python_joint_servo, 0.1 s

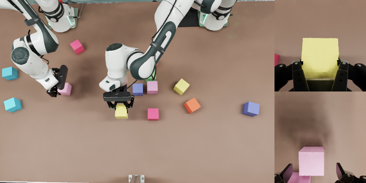R joints -32 15 42 -135 -17 146 -64, 502 -426 91, 0 2 -100, 100 -5 0, 88. L joints -56 62 12 -57 28 138 -71, 648 -70 117, 59 1 -80, 2 -100 0, 54. Camera 855 42 1027, -33 -3 -94, -1 100 -3
right.servo_j([-0.565, 0.270, 0.732, -2.350, -0.293, 2.540, -1.122])
right.gripper.move(0.088)
left.servo_j([-0.974, 1.075, 0.209, -1.003, 0.493, 2.414, -1.236])
left.gripper.move(0.054)

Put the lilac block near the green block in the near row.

right.servo_j([-0.580, 0.221, 0.737, -2.395, -0.259, 2.556, -1.143])
left.servo_j([-0.961, 1.070, 0.196, -1.003, 0.493, 2.413, -1.226])
left.gripper.move(0.014)
